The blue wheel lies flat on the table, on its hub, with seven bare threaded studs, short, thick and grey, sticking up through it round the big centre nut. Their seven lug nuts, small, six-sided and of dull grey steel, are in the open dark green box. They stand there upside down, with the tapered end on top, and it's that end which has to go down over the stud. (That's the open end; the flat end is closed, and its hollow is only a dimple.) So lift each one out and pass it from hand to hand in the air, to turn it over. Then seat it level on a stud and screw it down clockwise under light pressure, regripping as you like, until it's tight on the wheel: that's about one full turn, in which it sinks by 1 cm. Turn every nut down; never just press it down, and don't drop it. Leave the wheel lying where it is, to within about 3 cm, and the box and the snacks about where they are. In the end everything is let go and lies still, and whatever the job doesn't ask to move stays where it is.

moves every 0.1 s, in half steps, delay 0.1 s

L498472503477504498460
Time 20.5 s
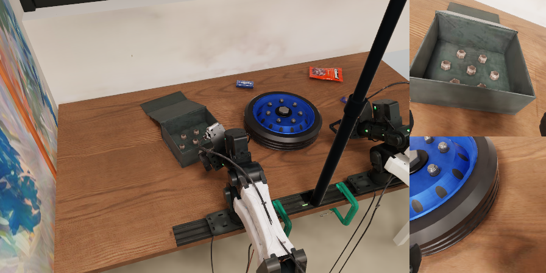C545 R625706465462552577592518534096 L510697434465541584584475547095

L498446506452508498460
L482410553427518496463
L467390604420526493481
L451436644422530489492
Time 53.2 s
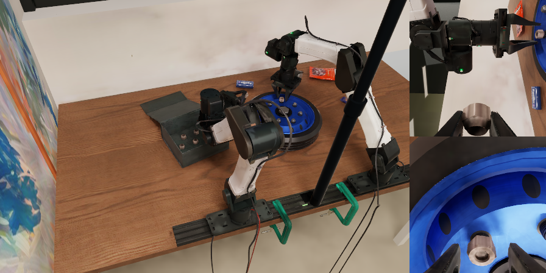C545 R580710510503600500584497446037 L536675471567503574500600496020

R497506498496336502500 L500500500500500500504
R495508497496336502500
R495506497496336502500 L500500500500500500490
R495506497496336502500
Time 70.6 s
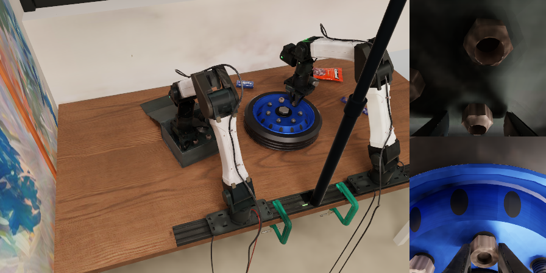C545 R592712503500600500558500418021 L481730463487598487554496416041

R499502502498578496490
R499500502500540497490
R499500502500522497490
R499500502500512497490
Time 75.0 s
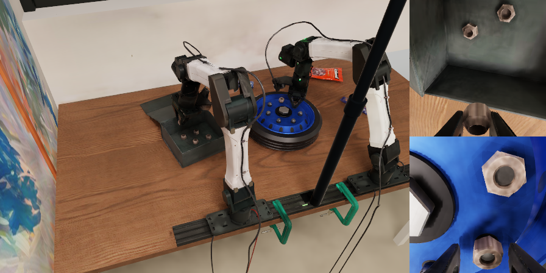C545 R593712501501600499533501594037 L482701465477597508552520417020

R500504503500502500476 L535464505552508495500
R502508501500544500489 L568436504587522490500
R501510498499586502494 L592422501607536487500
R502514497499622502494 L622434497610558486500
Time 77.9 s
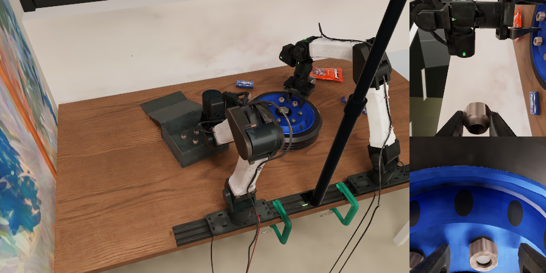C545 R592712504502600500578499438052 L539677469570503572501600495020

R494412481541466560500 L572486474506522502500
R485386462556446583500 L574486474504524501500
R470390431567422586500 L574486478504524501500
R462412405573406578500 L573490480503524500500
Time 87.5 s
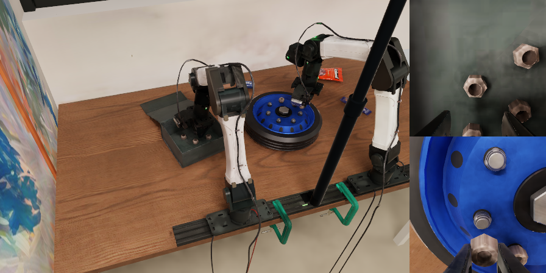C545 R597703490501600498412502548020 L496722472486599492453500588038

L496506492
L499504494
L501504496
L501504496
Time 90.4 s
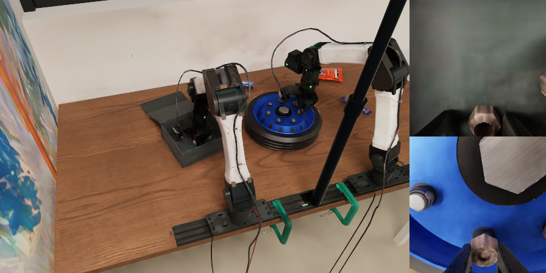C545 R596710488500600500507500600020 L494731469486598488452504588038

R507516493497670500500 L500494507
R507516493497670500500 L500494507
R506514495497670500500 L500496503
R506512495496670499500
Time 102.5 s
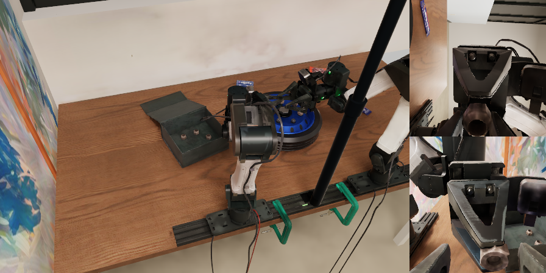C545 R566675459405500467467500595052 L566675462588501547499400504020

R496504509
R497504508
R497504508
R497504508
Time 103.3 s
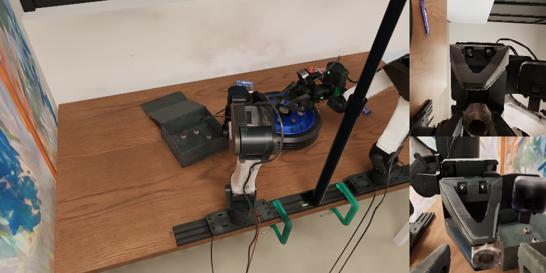C545 R566676461405500469469501595052 L566675462588501547499400504020

hold
R500498500500500500462
R500498500500500500462
R500500500500500500482
R501500498500500500494
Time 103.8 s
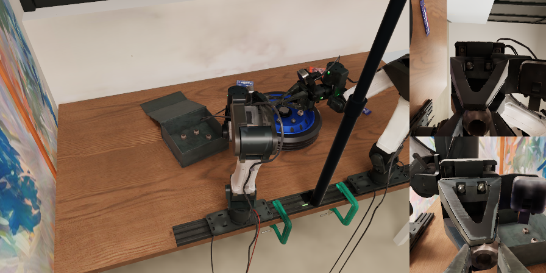C545 R566676461405500470470500595020 L566675462588501547499400504020

R501500498500500500494
R501500498500500500494
R503500500500500500504 L492500497502498501522
R506500499 L485500494502494501522
R522504510507518497500 L455512495490476500513
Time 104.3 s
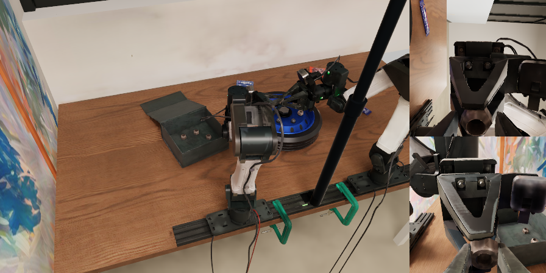C545 R566676461405500470470500595020 L566674462588500547499400503034

R538510522516532494500 L424530501474456499500
R556522539552554478500 L386558516452432498500
R561532555584568461500 L367578529435418499500
R561530567620550440500 L355592540422412504500
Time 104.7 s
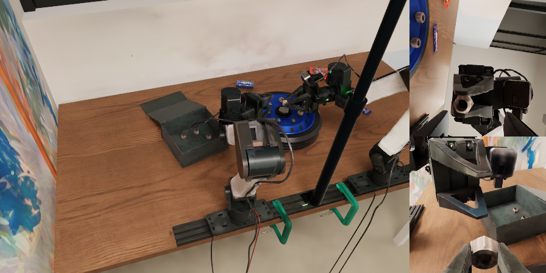C545 R571680463402514486486503599020 L554677463575510565496402519041

R560534578629532420500 L347586547418412509500
R552528586623496401500 L341566552417420518500
R549516583613470391500 L337568552410426520500
R539518576592442389500 L337584547398436524500
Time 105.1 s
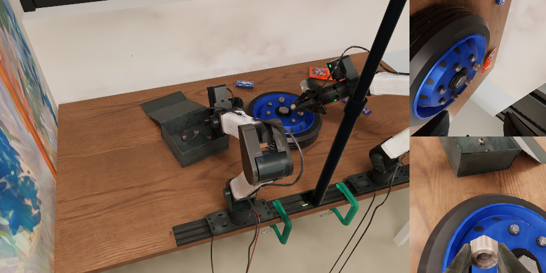C545 R581689470420559512487465593020 L532689468543551575481424562041

R537536565569426384500 L338590540392446525500
R532544552546410388500 L359608531391462526500
R525542542530398394500 L381628520391476526500
R513542534516410418500 L426634504418490516500
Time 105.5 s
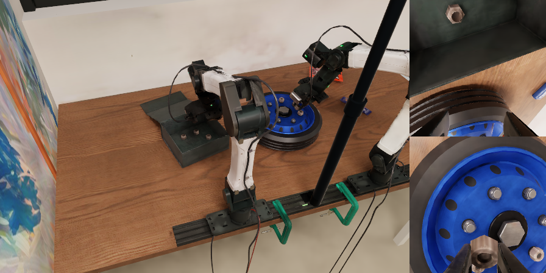C545 R588695476466594505432472568020 L511702476521590537467471590041

R504546525506424439500 L459626496444496507500
R504542515502452462500 L487592481464500502500
R501538508498472479500 L497568483474500499500
R502522504500486490500 L500546483482500497500
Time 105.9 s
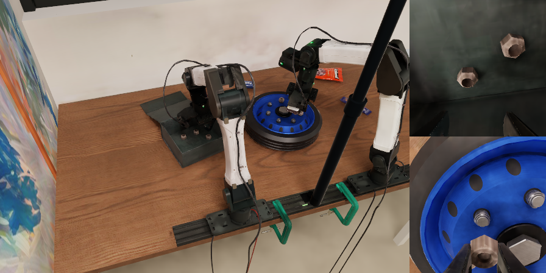C545 R588702479498600499407498538020 L504718478516598512466494594041

R500510503499492494500 L501534484485500497500
L504528483488500496500
L504528483488500496500
L504528481486500495500
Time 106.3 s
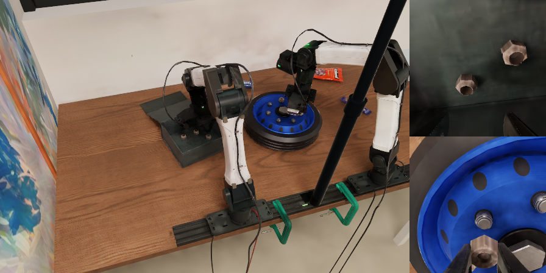C545 R588703479500600499406501534020 L504719478516598510466496594041

R500504497 L504528481486500495500
L504524483490500498500
L501514491494500498500
L500506493
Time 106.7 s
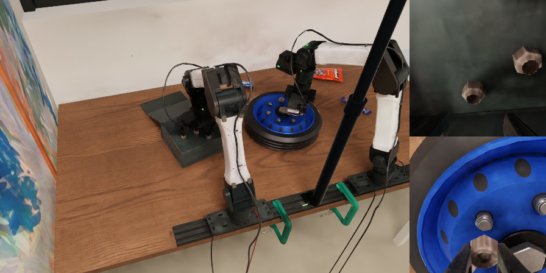C545 R588704479501600498406501533020 L504722477517598506466500594041

L502506494
L501504496
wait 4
R501512498 L505514496
R502526497 L510528497499498502500
R503536495 L512538494
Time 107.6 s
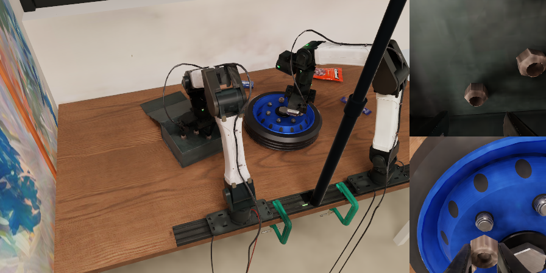C545 R588704479501600499406501533020 L504723476517598505466501594041

R509542491 L512540496
R510538490 L511532498
R509536491 L508526499
R510532490 L507518505
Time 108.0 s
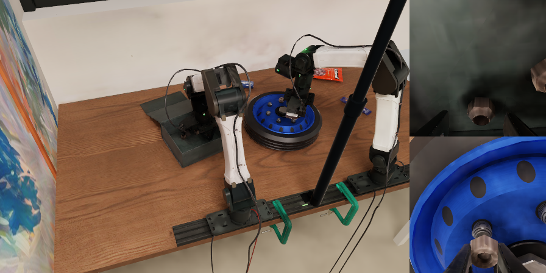C545 R588708479500600499405501533020 L505728476517598504466502594041

R512528489 L505514506
R512524489497548498500 L504510508
R511522491497592498500 L503504510
R512522489497632498500 L502502511
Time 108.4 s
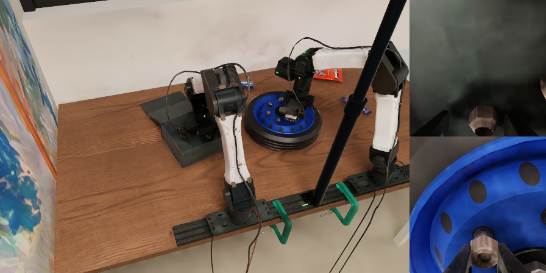C545 R588710479500600499408501540020 L506730475517598502466504594041

R511522491497652498500 L502500511
R511520491497662498500 L502500511
R511520491498666499500 L502500511
R510520492498668499500 L501500508
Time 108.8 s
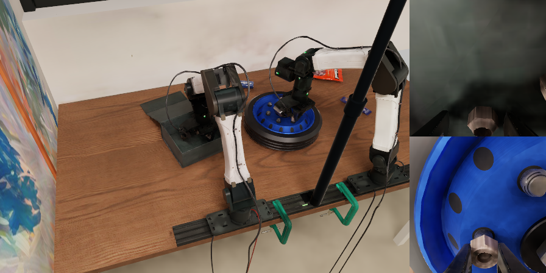C545 R588710478500600499454501589020 L506730476517598503466503594041

R510518492498668499500 L501500506
R510518492497670500500
R509516494497670500500
R508516496498670499500
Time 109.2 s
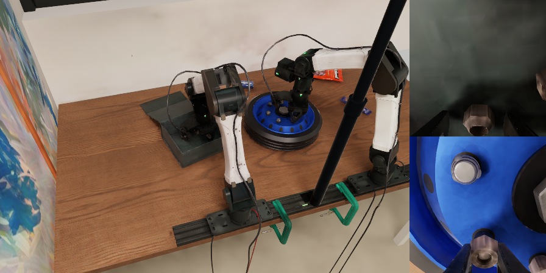C545 R587711477500600500530500595020 L506730476517599503465503594041

R508514496498670499500
R507512497498672499500
R507512497498672499500
R507512497498672499500
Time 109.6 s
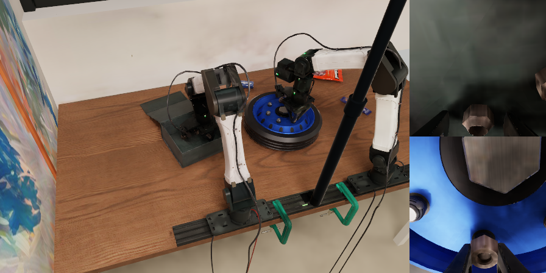C545 R586711478501600500589499545020 L506730476517599504465503593041

R508512499498672499500
R507510500498670499500
R507508500498670499500
R507504500498672499500
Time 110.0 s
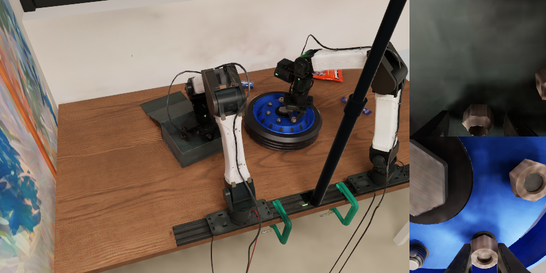C545 R585711478501600500595499468020 L506730476517599504465503594041

R505502503498672499500
R505500503500626497500
R505500503501580498500
R505500503500544500500
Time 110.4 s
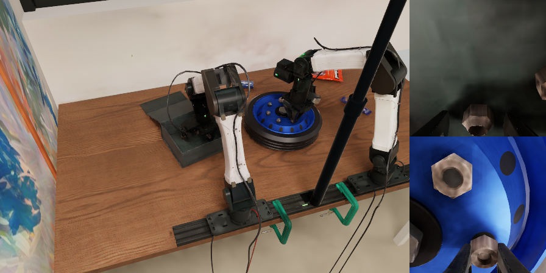C545 R585712479502600499552498414020 L506730476517599504465503594041

R505500503500526500500
R506500502500516500500
R504500501500512500500
R504500501500508500500
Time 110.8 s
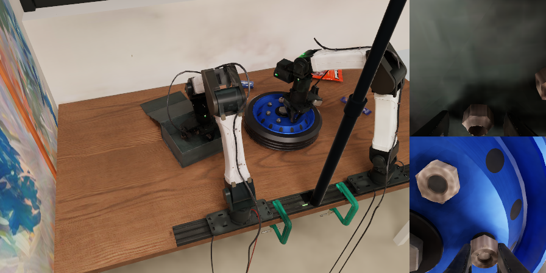C545 R585712479502600499541498409020 L506730476517599504465503594041

hold
hold
hold
hold
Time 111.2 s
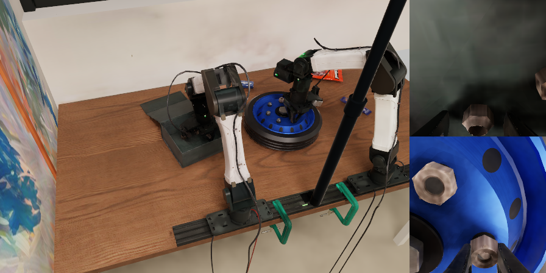C545 R585712479502600499538498408020 L506730476517599504465503594041

hold
R503498500500498500518 L500498500500500500472
R503498500500498500518 L500498500500500500472
R503496500500450500511 L500498500500500500486
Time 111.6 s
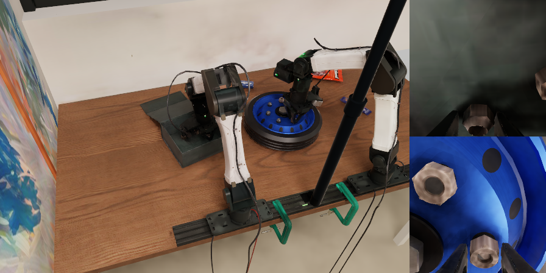C545 R586712479502600499538498408031 L506730476517599504465503594023

R503496500500402500500 L500498500500500500494
R502496501500364500500 L498486499501500498494
R502496501500344500500 L496474499501500498494
R499496502502332501500 L488432499509498501504
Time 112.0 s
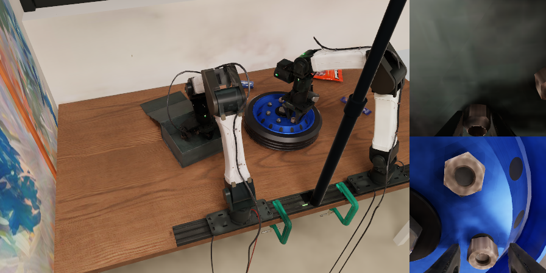C545 R586712479502600499572498431037 L506730477517599504465502594019

R498496503502328501500 L484394499517496504500
R498496503502326501500 L484360501530498509500
R498496503502324501500 L482334512541498514500
R498496503502322501500 L483354507540498513500
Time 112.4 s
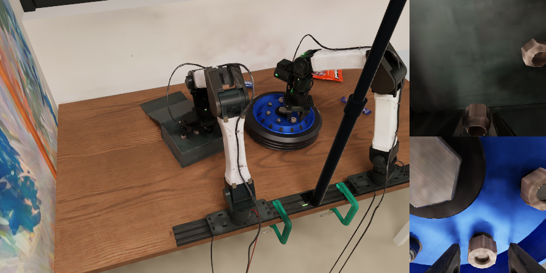C545 R586712478502600499600498504037 L506718476515598510465496593019

R498496503502322501500 L487384501532498510500
R498496503502370501500 L489432495518498505500
R498496503502418501500 L491460491509498501500
R498496503502458501500 L492474490
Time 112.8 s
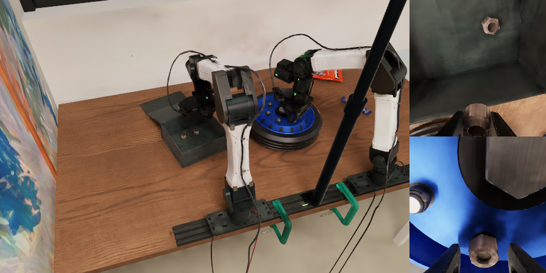C545 R587712477501600499571500570037 L505704478510597524465481592019

R498496503502476501500 L491474491
R496496502502486501500 L491474491
R496496502502490501500 L491474491506498502500
R496496502 L493476495506500502500
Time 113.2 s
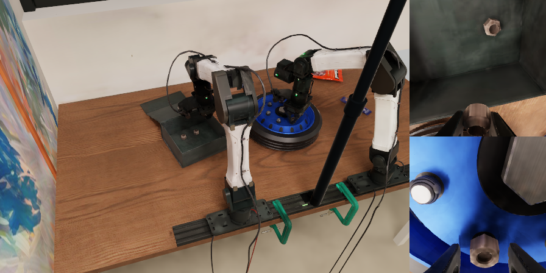C545 R587712477501600499562500579037 L505703478510597524464481592019

R498496503 L500482497
R496496502 L501492498
R496496502
R496496502
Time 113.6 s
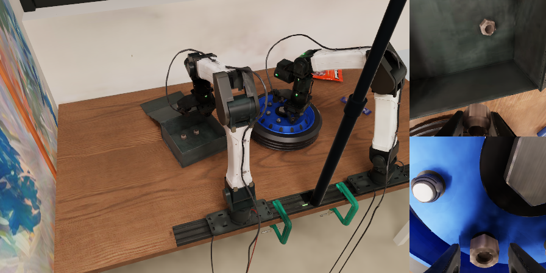C545 R587712477501600499560500580037 L504701477509596526465479591019

R497496500
R497496500
R499498502502502501476 L504490501515522506500
R500498500502502501476 L510480500534544511500
R501502498502544501489 L521468495553576525500
R502506497502588501494 L532468489562598536500
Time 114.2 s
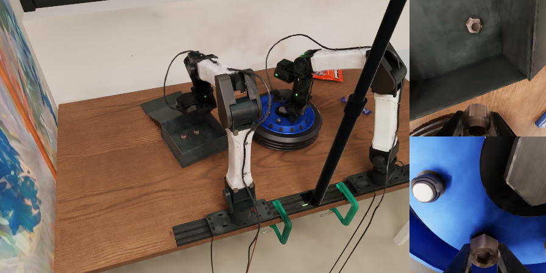C545 R587712477501600499561500579020 L504697478507593537477465591019

R503508495500622500494 L542470485565612550500
R505510493500640500494 L548476484564616562500
R505510496501650498504 L552480485565614575500
R505510496501656498500 L554482486565610582500
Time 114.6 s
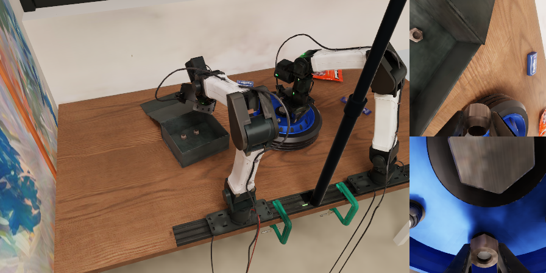C545 R586712477501600499592500539020 L506688478510573567534434567019

R505508496500660497500 L558486484563606591500
R504508498500662497500 L560488484564600596500
R504504501500662497500 L563492483567596603500
R504502501500662497500 L564496481568590606500
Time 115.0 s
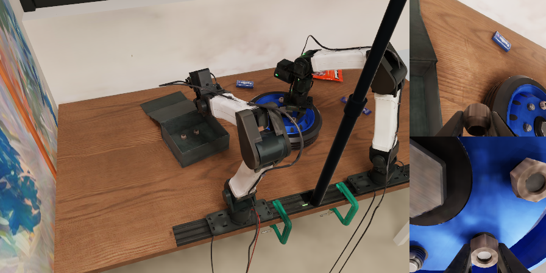C545 R585712478501600499595499468020 L512681477518549585585448512019

R504502501500620497500 L567502478568584609500
R503502502501576498500 L568506477569580611500
R504502501501542498500 L569508475572574614500
R504502501500524497500 L570510476576570614500
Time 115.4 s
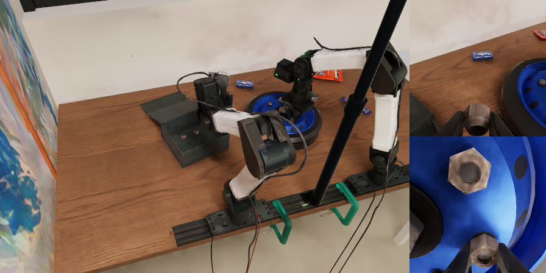C545 R585712479501600499566499425020 L519677476532527591593508465019

R504502501500516497500 L572512474579566614500
R504502501501510498500 L573518473580562612500
R504502501501508498500 L573528476581558611500
R504502501 L573534473582556609500
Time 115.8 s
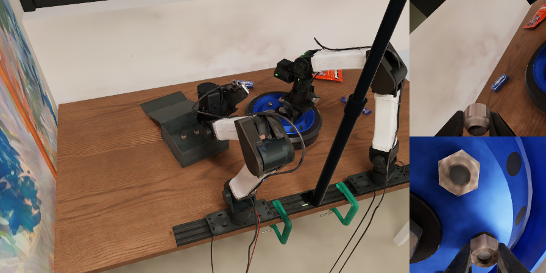C545 R585712479501600499560499420020 L526672474547508588555575464019

R504502501 L566536475571546591500
L560534476559540573500
R504502501 L544536482533528543500
L530538485514518522500
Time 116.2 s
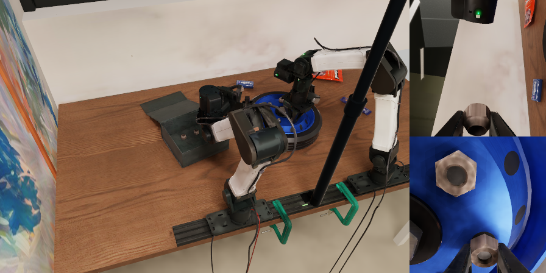C545 R585712479501600499558499419020 L533671472561501579507600494019

L524536487501512508500
L520536489494510501500
L519534491491510499500
L519534491491508496500
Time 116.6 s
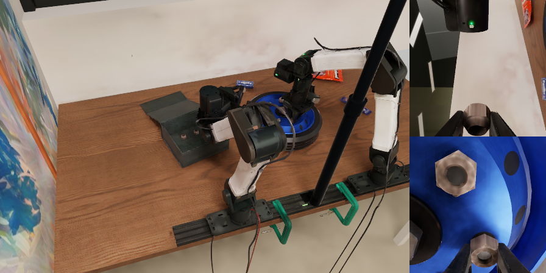C545 R585712479501600499558499419020 L534671472564500577499600500019

L515528493492506497500
R503502500 L508520496494504498500
R503502500 L503506500
R503502500
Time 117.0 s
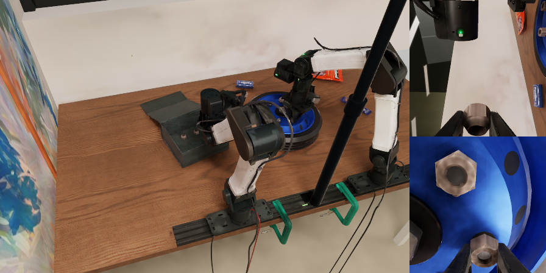C545 R585712479501600499558499419020 L536675471567502575500600497019

R503502500
hold
hold
hold
hold
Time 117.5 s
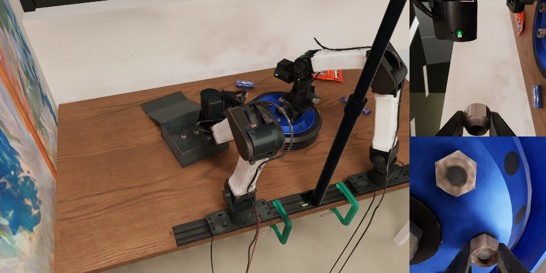C545 R585712479501600499558499419020 L536675470567502574500600497019

hold
hold
R503494500501498498533 L513498495500504500500
R503488500502498501533 L526498491501508498500
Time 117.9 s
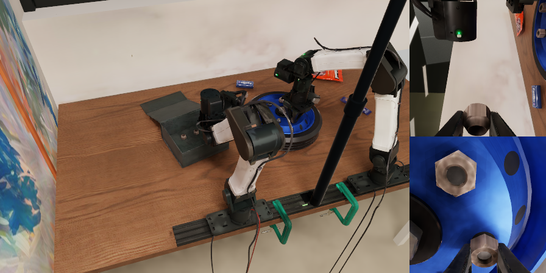C545 R586712479502600500558499419027 L536675470567503574500600496019

R494466498508492523518 L549498483503514500500
R485442497514484546500 L564498474503520500500
R475422494530458579500 L574494471503524500500
R468416487542434600500 L574486471506524499500
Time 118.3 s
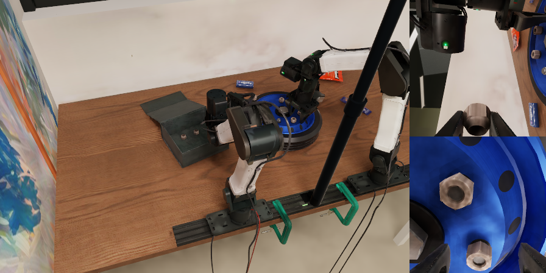C545 R588708481493599511560513421052 L545677468574503567500600495019

R464424465554410597500 L576486472506526499500
R457430450564396586500 L576488475503526500500
R448434439577386571500 L565490480501524498500
R447434433590384560500 L554488486501520498500
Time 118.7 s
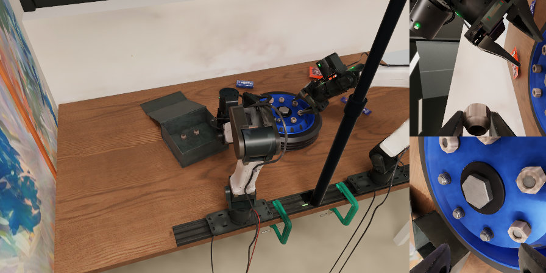C545 R587696482442573535561568460052 L559677464584503554499600496019

R447434426601382551500 L535488495501512498500
R450436421610384545500 L524486500503508500500
R454438416616388540500 L511484505
R458444414620390535500 L504482508
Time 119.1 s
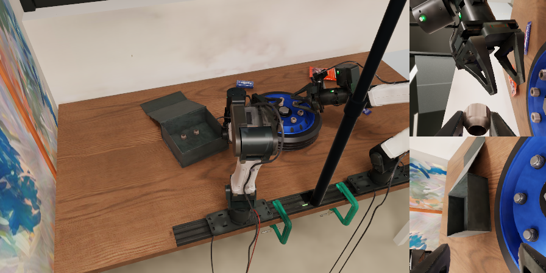C545 R581686478411533531542584534052 L565677462588503547499600495020

R465458414623396530500 L499482509
R471462416627400531500 L498482510
R479472422613412527500 L498482510
R485480431596422523500 L498482510
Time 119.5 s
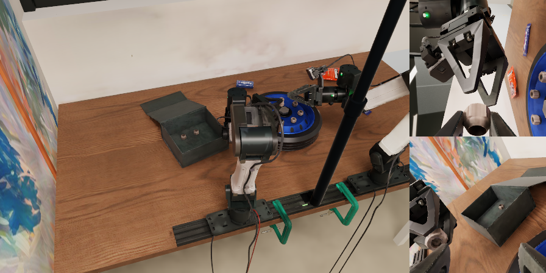C545 R575678471400505502504544590052 L565677462588503547499600495020

R491478447575438518500 L497486508
R495478458557450516500 L499492504
R499486467538462509500 L498496503
R498494474521470505500
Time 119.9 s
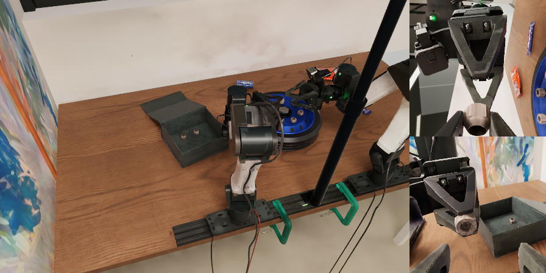C545 R574676466402499481481508598052 L565675463588502547499600497020

R499494480513476502500
R498494482509478501500
R499494484507480500500
R499494484507480500500
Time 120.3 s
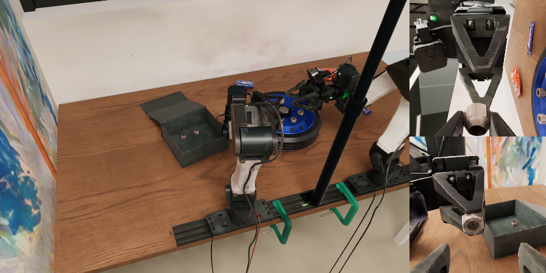C545 R574676465402499478478503597052 L565675463588502547499600496020

R499496484506482499500
R501500484503486500500
R504500488503490500500
R503500492500494500500
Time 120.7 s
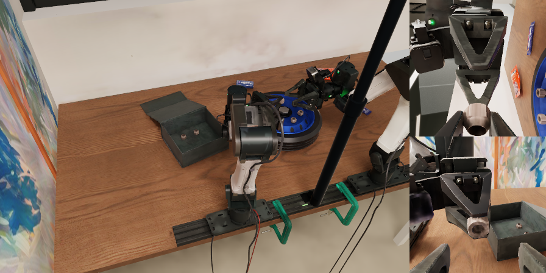C545 R574675464404499472472501596052 L565675463588502547499600496020

hold
hold
hold
hold
